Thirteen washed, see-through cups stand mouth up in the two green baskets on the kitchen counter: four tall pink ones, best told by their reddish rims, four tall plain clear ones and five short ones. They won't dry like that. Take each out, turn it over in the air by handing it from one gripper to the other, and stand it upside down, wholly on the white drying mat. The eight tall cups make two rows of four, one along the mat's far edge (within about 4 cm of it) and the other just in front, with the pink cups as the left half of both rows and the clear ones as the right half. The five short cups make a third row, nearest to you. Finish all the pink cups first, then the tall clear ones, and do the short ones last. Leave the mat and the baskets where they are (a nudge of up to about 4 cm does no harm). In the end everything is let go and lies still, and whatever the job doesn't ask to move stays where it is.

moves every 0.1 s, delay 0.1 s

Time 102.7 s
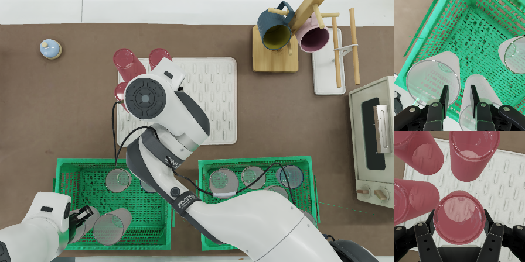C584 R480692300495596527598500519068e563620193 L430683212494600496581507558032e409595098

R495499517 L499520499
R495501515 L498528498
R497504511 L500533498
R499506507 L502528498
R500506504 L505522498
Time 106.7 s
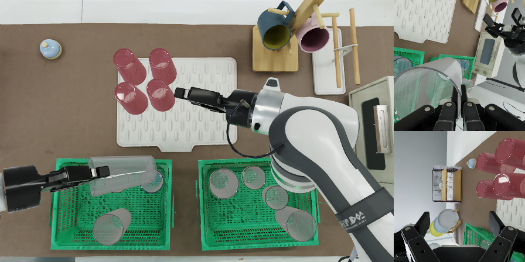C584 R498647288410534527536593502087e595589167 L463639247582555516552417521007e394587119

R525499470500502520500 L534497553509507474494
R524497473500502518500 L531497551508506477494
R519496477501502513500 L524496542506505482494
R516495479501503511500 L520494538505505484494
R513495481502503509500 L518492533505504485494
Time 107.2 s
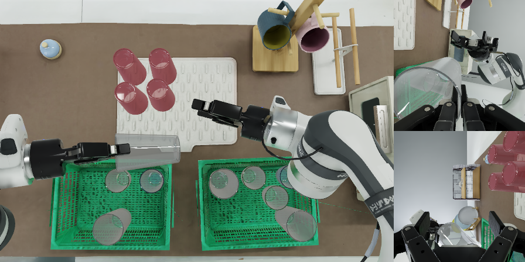C584 R504648282405514527514599499087e597588163 L473639258594530513529405510007e395584135

R512495482502503509500 L516491530505503486494
R512496484502502507500 L512493527505502489494
R512496486502502506500 L511494525504502490494
R512496487502502505500 L510494524504502490494
R511495487502503505500 L509494524504502490494
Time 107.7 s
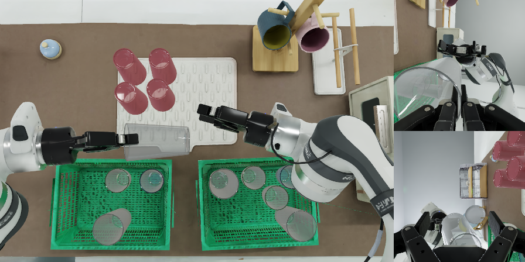C584 R506648280404507527507600498087e598587162 L477638263598519510519402506007e398584144

R510495487502503505500 L508495524504501491494
R510495487502503505500 L508496524504501491494
R510495488502503505500 L508496523503501491494
R510496489503503504500 L507496521503500493494
R510496490503503503500 L505496520503500494494
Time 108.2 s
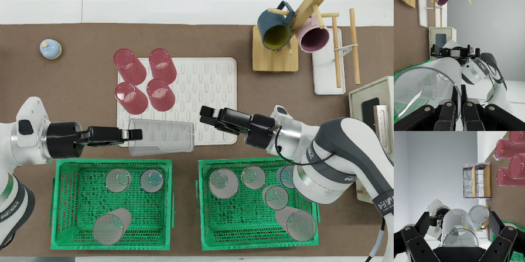C584 R507648279404503528503600497087e598587162 L479638265599513509513401503007e399585149

R509496490503502502500 L504495518503500495494
R508495490503502502500 L503495517502500495494
R508495490503502502500 L502495517502499495494
R508496490502502502500 L502496517502499495494
R508496491502503502500 L502496516502499495494
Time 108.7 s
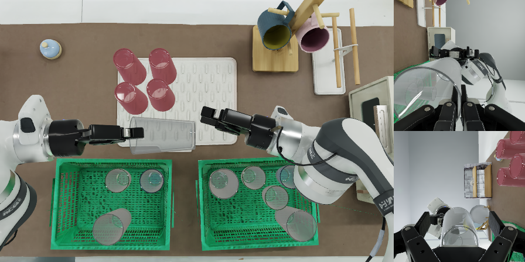C584 R507648278404502528502600498087e598587161 L479638266599512508512401503007e400585150

R508496491502503502500 L502497516502500495494
R508496491502503502500 L502497516502500495494
R508496491502503502500 L502497516502499495494
R508496491502502502500 L502497517502499496494
R507497490502502501500 L503496516502499496494
R505498492 L503496516502499496494
R503499495 L502496516502499496494
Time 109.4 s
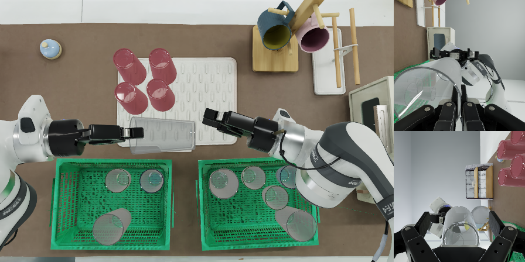C584 R509647277404501529500600499087e598587160 L479638266599511508511401503007e400585150

R501500496 L502497516502499496494
R501500498 L502497516502499496494
R501501498 L502497516502499496494
R501500498 L502497516502499496494
R501500498 L502497516502499496494
R501500498 L502498515502500496494
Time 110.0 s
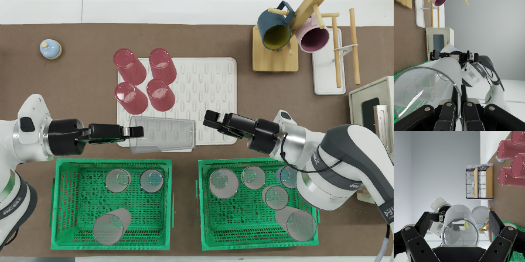C584 R509647277404501529501600499087e598587159 L479637267599510509510401502007e400585151

R501500498 L502499511
R501500498 L502500507
R501500498 L501499503
R500500498 L501497501
L500497500
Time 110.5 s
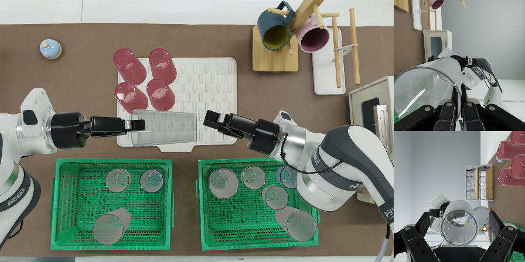C584 R509647276405500530500600499087e598586158 L480638270599508509508400501007e401586154

L500497500
L500497500
L500497500
L500497500
L499498499
hold
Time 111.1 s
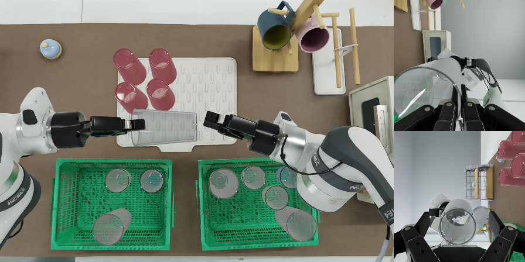C584 R509647276405500530500600500087e598586158 L480637270599508509508400501007e401586155

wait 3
R499499498500502500500
R498498495500504500500
R494498492500506499500
R491498490500507498500
R485499491500506497500
